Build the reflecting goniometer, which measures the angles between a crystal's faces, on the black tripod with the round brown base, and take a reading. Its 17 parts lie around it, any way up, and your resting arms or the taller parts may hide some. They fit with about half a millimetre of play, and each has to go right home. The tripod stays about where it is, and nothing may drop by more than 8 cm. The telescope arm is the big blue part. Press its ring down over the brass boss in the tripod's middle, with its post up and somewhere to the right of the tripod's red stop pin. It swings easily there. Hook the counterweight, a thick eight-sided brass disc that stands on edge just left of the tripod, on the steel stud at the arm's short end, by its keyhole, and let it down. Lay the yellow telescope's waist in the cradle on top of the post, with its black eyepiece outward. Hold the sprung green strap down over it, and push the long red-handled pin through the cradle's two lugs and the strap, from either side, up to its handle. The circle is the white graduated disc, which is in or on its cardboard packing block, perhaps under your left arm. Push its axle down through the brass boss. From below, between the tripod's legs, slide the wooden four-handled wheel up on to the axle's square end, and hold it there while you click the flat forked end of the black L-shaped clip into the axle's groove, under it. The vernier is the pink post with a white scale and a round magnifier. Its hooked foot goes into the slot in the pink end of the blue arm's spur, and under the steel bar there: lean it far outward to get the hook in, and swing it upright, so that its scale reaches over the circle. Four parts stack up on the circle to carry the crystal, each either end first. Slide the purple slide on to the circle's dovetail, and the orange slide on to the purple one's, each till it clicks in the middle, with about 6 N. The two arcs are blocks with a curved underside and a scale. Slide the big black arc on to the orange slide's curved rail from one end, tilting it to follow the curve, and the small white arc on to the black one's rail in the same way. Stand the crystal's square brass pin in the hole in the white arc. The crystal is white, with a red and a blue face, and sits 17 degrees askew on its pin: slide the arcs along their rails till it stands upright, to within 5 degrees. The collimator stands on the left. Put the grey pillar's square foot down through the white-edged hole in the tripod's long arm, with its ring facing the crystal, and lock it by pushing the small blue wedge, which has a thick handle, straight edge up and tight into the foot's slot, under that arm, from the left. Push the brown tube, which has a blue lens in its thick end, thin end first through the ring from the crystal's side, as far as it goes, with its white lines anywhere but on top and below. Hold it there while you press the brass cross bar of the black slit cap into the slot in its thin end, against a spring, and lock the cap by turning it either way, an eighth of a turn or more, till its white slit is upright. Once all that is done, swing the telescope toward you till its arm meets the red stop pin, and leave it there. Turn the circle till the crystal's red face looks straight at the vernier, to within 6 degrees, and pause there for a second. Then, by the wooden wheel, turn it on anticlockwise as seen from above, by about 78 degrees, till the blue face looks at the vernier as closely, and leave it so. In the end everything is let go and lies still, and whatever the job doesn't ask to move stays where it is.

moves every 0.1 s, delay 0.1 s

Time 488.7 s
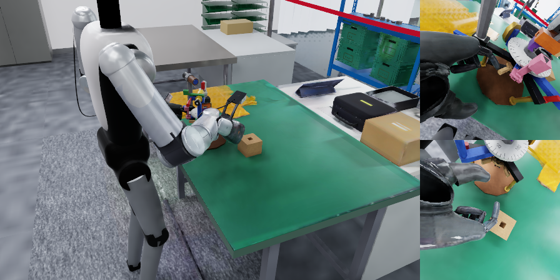C530 R524657553473544585588548503046e482624457 L471672586550556434414534462087e373634619

R507484472498492488500 L500500497e498502492
R508486474498494489500 L500500497e498502492
R508486474499495489500 L499500495498500499500
R508483472499493488500 L498500494498502499500
